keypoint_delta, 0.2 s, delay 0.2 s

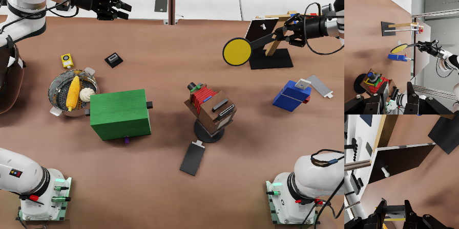R 456 759 721, -62 67 40, 46 73 -50, 35. L -154 603 670, 91 42 -1, 42 -91 0, 33. Camera 1105, 1 91 42, 100 -1 0

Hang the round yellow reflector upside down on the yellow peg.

R548498492540536497514483538 L500500500502496500498504500
